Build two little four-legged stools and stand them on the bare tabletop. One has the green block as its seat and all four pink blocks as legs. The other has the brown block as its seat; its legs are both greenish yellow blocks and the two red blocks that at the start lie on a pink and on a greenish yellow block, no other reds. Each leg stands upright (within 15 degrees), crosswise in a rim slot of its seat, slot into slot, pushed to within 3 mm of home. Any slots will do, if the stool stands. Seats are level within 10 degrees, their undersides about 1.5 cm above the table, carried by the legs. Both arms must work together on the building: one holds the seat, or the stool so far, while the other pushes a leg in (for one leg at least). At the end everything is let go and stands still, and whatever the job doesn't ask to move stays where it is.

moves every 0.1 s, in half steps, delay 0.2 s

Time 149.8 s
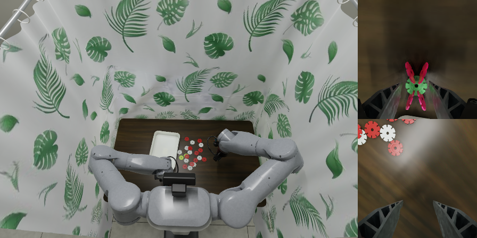C559 R560806365500600500574500567040e600689322 L478822336503600500400503498036e405726336

L510450517500468500478
L519466532500464500489
L524482542500466500500
L526492548500466500500
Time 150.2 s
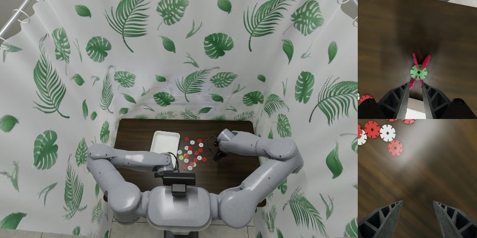C559 R560806365500600500574500567040e600689322 L479812339503600501401503483015e405724337

L526498546498464500500e532494525
L528502546498464500500e534492527
L527500552500466502500
L528500548498466500500
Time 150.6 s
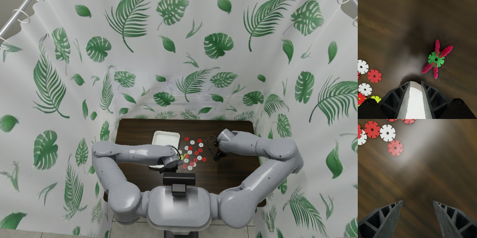C559 R560806365500600500574500567040e600689322 L484811348502600501409503458015e410724340

L528500546498466500500
L526502546498464500500
L528500546498464500500
L528500544498466500500e538498519
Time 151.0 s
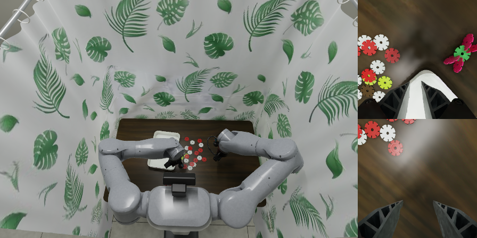C559 R560806365500600500574500567040e600689322 L490811359502600502423502436015e417725344

L530502544498466500500e540496519
L526500550500464502500
L528500548500464500500
L530502546498466498500
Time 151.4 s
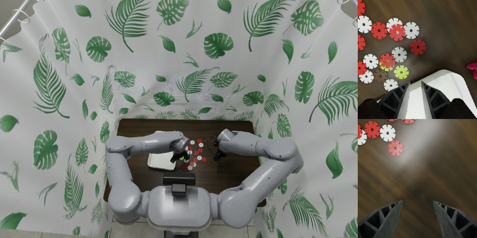C559 R560806365500600500574500567040e600689322 L495811369501600502443502418015e424726347

L530502544498466498500
L530508544498464500500
L527514538498466500500
L518512523498480500500
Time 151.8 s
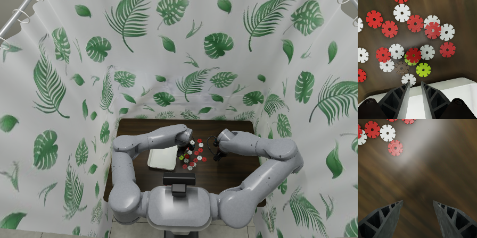C559 R560806365500600500574500567040e600689322 L501812380500600502466502406015e432728349

L511518509498490498500
L506524503498494498500
L504526500
L506520499498496500500
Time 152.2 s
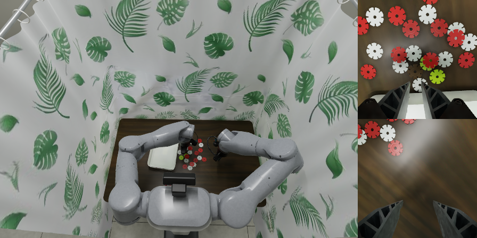C559 R560806365500600500574500567040e600689322 L504815385500600502479502402015e438730349

L506516499
L504514500
L504514500498498498500
L504514500
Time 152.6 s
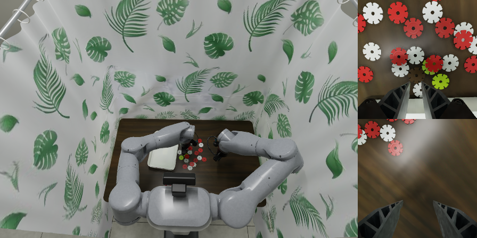C559 R560806365500600500574500567040e600689322 L504819386499600502481502402015e441733348

L504512500498498498500
L504508498
L504504496
L504502496
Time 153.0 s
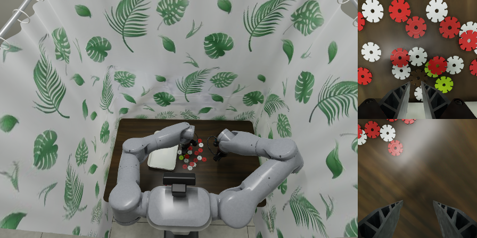C559 R560806365500600500574500567040e600689322 L504821386500600502482502402015e442734348

L504500498
L504500496
hold
hold
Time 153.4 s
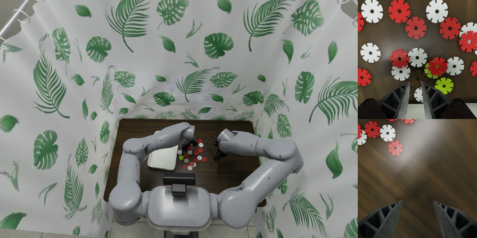C559 R560806365500600500574500567040e600689322 L505821386500600501482501402015e442734347

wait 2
L496520498500504500500
L492538499500510500500
L492536497500508502500
L496522500
